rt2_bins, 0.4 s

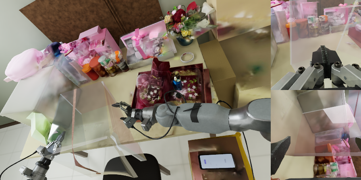R 570 363 182, 38 92 -12, 31 0 95, 100. L 497 674 210, 93 -33 -15, -33 -94 -1, 0. Camera 147 -38 862, 59 32 -75, -2 -92 -40

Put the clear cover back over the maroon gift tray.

0 129 126 205 128 128 128 0 128 126 205 128 128 128 255
